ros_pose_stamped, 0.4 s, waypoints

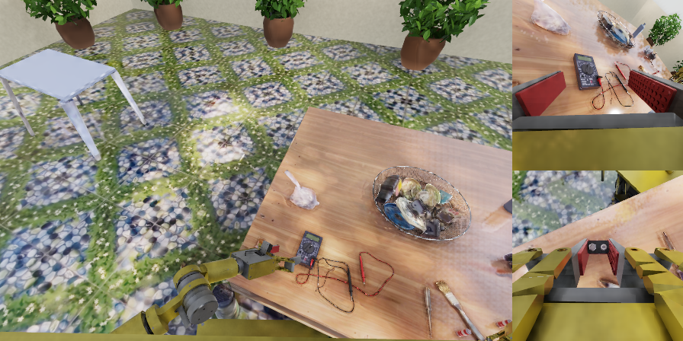R 110 -618 48, -29 28 -91, 71 70 0, 26. L 378 -86 126, 40 -74 -55, -57 -66 48, 83. Base. Camera 65 0 893, 65 2 -76, 2 -100 -2
right_pose: {position: {x: 0.1098, y: -0.6183, z: 0.0484}, orientation: {x: -0.377, y: -0.903, z: -0.077, w: 0.191}}
right_gripper: {position: 0.0258}
left_pose: {position: {x: 0.3776, y: -0.0863, z: 0.1259}, orientation: {x: 0.856, y: -0.202, z: 0.316, w: 0.356}}
left_gripper: {position: 0.0830}
base: {forward: 0.0000, left: 0.0000, turn_left: 0.000}

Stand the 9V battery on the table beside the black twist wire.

right_pose: {position: {x: 0.1503, y: -0.4726, z: 0.0491}, orientation: {x: -0.328, y: -0.921, z: -0.066, w: 0.197}}
right_gripper: {position: 0.0228}
left_pose: {position: {x: 0.3775, y: -0.0863, z: 0.1258}, orientation: {x: 0.856, y: -0.203, z: 0.316, w: 0.356}}
